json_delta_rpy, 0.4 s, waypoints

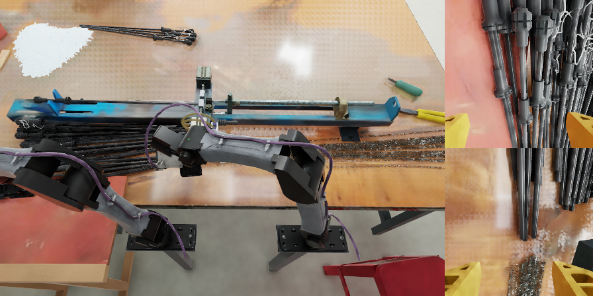R 218 147 100, 39 12 -91, 91 11 41, 51. L 145 608 127, 34 13 -93, 93 11 35, 71. Camera -173 40 854, 50 1 -87, 1 -100 0

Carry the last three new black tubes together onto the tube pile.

{"right": {"position": {"x": -13.1, "y": -9.5, "z": 9.1}, "rotation": {"roll": 0.4, "pitch": 1.5, "yaw": -0.1}, "grip": 0.56}, "left": {"position": {"x": 11.2, "y": -3.8, "z": -5.3}, "rotation": {"roll": -1.3, "pitch": -3.4, "yaw": 0.5}, "grip": 0.77}}
